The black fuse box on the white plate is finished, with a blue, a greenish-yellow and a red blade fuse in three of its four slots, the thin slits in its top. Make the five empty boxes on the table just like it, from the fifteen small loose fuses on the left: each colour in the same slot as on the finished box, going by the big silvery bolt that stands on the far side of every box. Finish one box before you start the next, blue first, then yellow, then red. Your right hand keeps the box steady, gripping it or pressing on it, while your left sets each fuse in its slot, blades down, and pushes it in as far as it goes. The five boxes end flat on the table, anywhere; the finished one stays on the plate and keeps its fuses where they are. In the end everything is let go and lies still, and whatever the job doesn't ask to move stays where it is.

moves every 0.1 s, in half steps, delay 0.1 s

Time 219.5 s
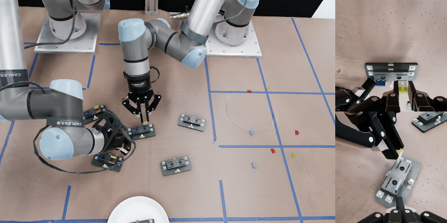C559 R480697337547578542567500426000 L492688349513587452597500525016

L500514502
L500514502
L500514502
L500512502
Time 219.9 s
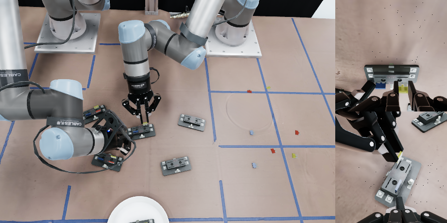C559 R480697337547578542567500426000 L492689349513587452597500525016

L502510502
L502510502
L502510502
L502508502
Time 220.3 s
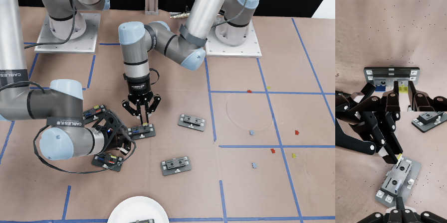C559 R480697337547578542567500426000 L492690349513587452597500525016

L502508502
L502508502
L502508500
L502508500
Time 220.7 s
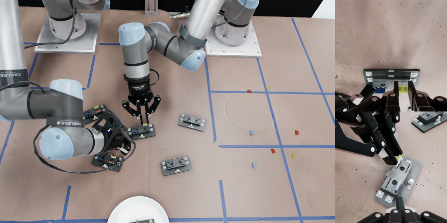C559 R480697337547578542567500426000 L492691349513587452597500525016

L502508500
L502508500
L502508500
L502508500
